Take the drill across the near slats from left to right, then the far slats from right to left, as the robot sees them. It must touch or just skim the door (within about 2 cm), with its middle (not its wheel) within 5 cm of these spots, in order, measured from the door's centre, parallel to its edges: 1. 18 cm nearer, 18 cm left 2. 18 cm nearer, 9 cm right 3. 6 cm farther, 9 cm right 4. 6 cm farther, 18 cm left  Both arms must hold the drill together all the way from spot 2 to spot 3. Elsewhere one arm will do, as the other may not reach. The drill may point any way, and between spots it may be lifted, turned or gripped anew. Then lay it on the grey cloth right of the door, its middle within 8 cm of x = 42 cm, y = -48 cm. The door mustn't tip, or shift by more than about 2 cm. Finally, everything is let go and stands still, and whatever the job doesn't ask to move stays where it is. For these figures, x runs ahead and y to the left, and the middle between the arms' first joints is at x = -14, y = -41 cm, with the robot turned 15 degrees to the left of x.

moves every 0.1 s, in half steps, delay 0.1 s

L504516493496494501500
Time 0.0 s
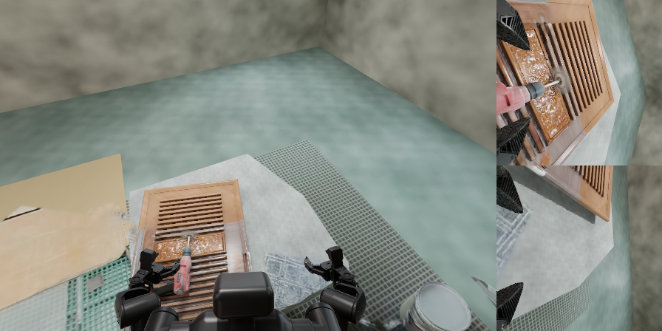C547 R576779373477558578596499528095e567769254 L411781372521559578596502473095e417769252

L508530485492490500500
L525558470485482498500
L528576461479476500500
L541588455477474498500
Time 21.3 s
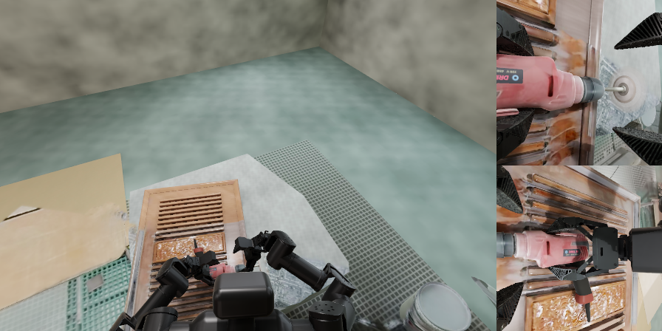C547 R480802366437577488480500598095e582754317 L469824364561578514522500402074e393760281

L505504495
L503504495
L503504495
L503504495
L501502496
L501502496
L501502496
L503502495
L503502495
L501502496
L501502496
L501502496
L501502496500502500521
L501502496500502500521
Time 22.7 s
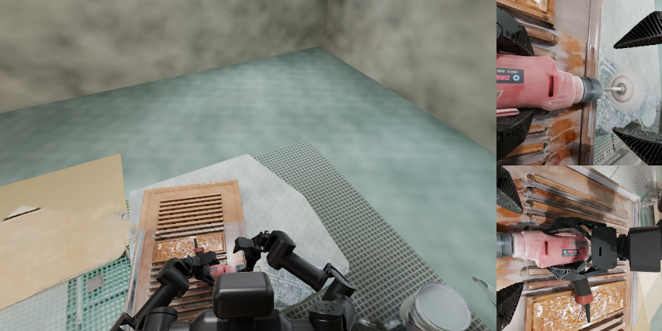C547 R480802366437577488480500598095e582754317 L469824364561578514522501402074e393760281

L499502498498500501519
L495504497498498501510
L486490496
L477478494
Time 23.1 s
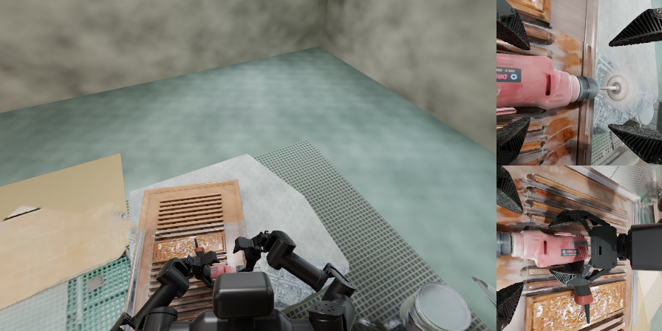C547 R480802366437577488480500598095e582754317 L470822364562577514521501402095e392760280

L459456493
L450440491
R489502499 L435432491
R481504497 L430432488
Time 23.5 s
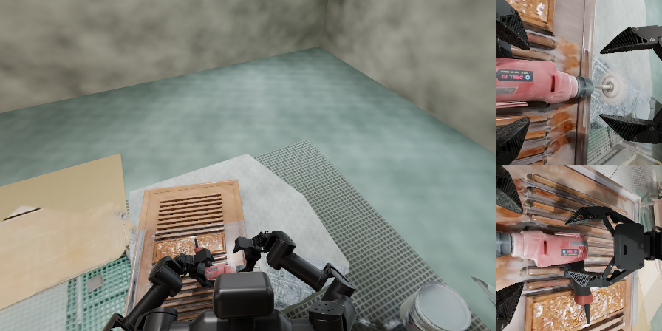C547 R480802366437577488480500598095e582754317 L464812362562577513521500402095e387756278

R463510496 L417440486
R453512497 L410448484
R446512494 L404456483
R446512494 L403460481
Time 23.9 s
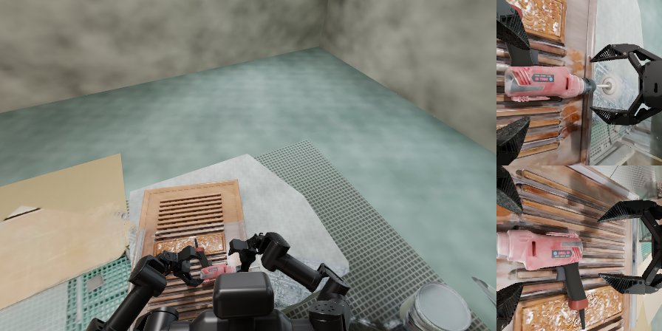C547 R473805364437577487480500598095e577756318 L449798359562577514520501402095e380748272

R456510498 L421472485
R462508498 L439482488
R480504503 L465496493
R490500503 L481504499
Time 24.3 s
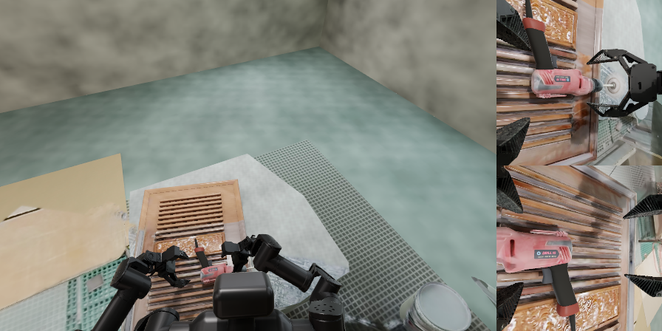C547 R465807363437577487480500598095e571757320 L437792357562577514520501402095e377743266

R500500506 L491506498
R500500506 L491506498
R500500506 L491506498
R500500506 L493506498
R500500506 L494506500
L492506500
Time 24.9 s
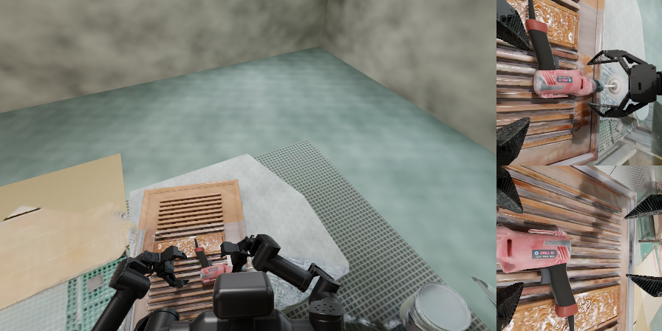C547 R465807363437577487480500598095e570757320 L436792356562577514521501402095e377743265

L492506500
L494506500
L494504500
L494504500
L494506500
R496510499 L494506500
R489522499 L494504500
R482542495 L494504500
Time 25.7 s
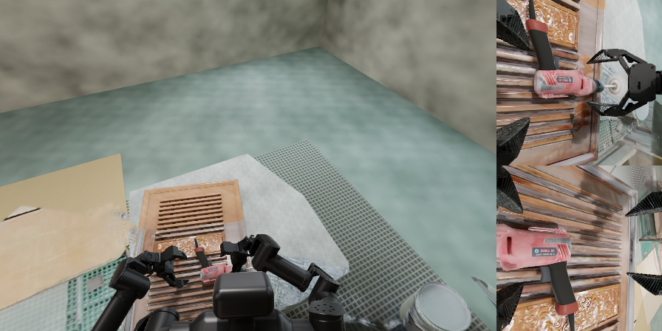C547 R464808364437577488480499598095e569758320 L436792356562577514521501402095e377743265

R476556490 L494506500
R473564487 L494506500
R471562487 L494504500
R478550489496498501500 L494504500
